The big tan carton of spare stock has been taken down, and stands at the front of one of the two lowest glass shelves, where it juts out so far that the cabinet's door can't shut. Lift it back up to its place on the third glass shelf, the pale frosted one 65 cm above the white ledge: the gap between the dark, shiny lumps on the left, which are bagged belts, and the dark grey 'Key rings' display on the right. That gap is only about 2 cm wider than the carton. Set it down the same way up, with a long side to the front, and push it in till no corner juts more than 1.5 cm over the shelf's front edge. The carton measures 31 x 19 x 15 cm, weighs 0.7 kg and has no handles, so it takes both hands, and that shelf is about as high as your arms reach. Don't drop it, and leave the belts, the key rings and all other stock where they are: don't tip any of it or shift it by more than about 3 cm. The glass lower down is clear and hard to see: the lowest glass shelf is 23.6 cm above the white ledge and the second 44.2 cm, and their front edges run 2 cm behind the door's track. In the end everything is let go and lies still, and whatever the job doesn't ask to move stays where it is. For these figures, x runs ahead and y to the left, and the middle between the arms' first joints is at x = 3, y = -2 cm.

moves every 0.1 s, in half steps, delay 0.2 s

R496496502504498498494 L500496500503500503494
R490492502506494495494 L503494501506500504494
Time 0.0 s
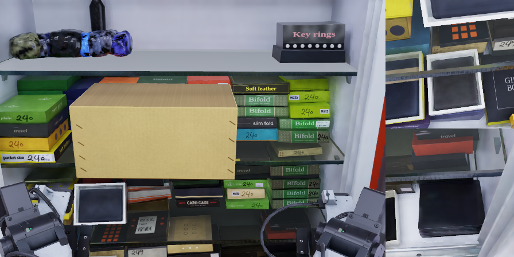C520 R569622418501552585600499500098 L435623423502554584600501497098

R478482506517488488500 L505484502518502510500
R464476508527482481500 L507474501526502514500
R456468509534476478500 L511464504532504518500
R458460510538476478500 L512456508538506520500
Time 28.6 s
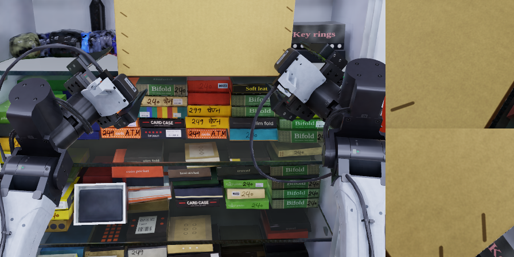C520 R544531425457465584558419496093 L472532423557453568562579502093

R500484509485506507500 L501490537479482503500
R505492540481508507500 L509498564478482506500
R512500569483514506500 L515506581479476507500
R511504581487516506500 L514504584483472506500
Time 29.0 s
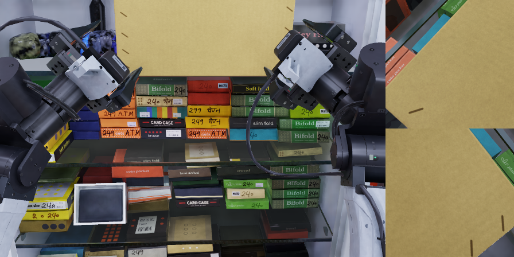C520 R540521412456460580558419491093 L472520411555449566564577505093

R512516585489518505500 L507510583485468505500
R514516579493520503500 L499514580485464505500
R516512568495522502500 L496518572484462503500
R513504558496520502500 L496518563486464502500
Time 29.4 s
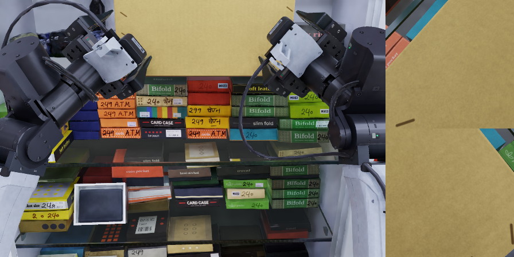C520 R539519421459462583559420493093 L475518420550453573563577507093

R511502559497518503500 L496520563486466502500
R511508567495518502500 L493518561487468501500
R508516571491516504500 L494518560487472501500
R509518568490514502500 L499522560487476501500
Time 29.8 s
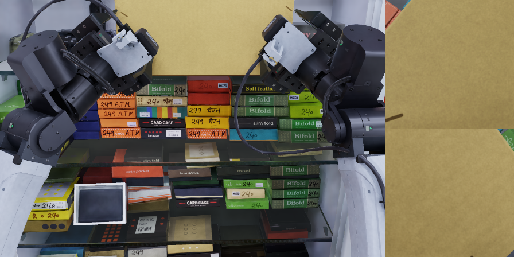C520 R540518427464461585559420488093 L475518427539456581563577512093

R509518562490512502500 L503522554488480503500
R505520555490510502500 L505524550489482505500
R504522553489510501500 L506522548489486505500
R505522548489510501500 L508524547489486505500
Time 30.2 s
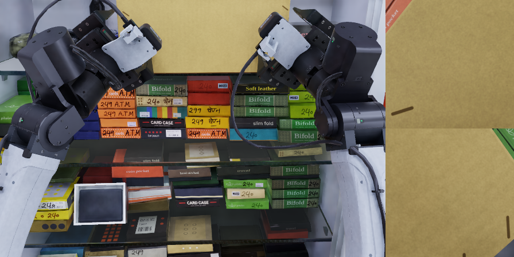C520 R540518432468460586559421486093 L474517432531457585563576515093

R505522548489508501500 L510524546489488505500
R502524547489508501500 L510526546489488505500
R502524543489506501500 L510524542489490505500
R502524539489506501500 L510526537490492507500
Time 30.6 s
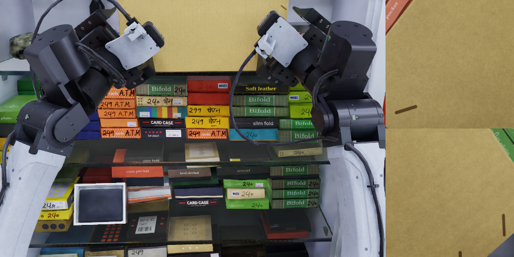C520 R541518435470460587559421485093 L473517434528458586563576517093

R501524537489506501500 L511526534490494507500
R501524535489504501500 L511528533490494507500
R501524535489504501500 L511528533490494507500
R501524535489504501500 L513528534490494507500
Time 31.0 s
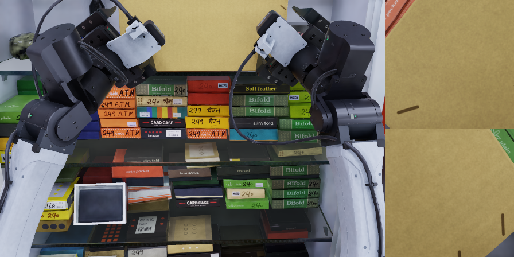C520 R541518436470460587559421484093 L473517435527458586563576518093

R502524532489504501500 L512526532490494507500
R500522529489504501500 L513524529490496507500
R499520522491502500500 L513522523492498506500
R497514512493500499500 L508516514494500505500
R497506499 L503506501
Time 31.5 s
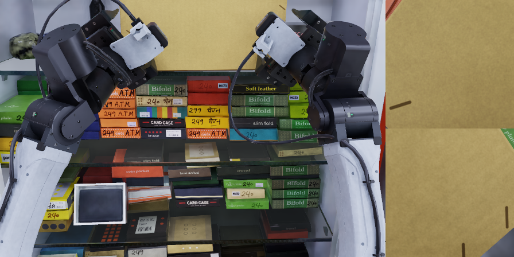C520 R541519439472462588559421485093 L474519438525460588561577517093

R497500493 L499498494
R497496488 L498494490
R497496493 L498490490
R496498495 L496490491
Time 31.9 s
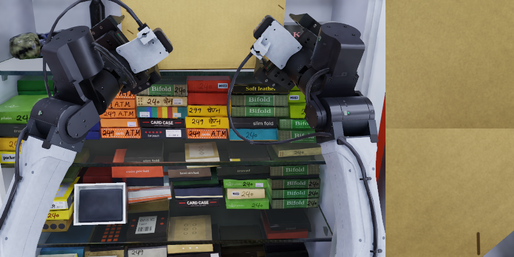C520 R541521442473466590559420487092 L475521440526464590559579515093

R498496495 L496490491
R497496497 L497490493
L498492496
R497498497 L499494498
